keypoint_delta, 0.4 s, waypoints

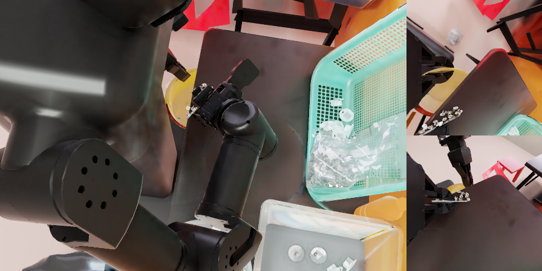R -4 974 419, -19 89 41, 70 42 -58, 3. L -55 1050 543, 52 85 -7, 43 -33 -84, 7. Camera 990, 0 95 32, 100 0 0

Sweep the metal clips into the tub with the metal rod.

R475499521503502498496498504 L500500500497502506503498495
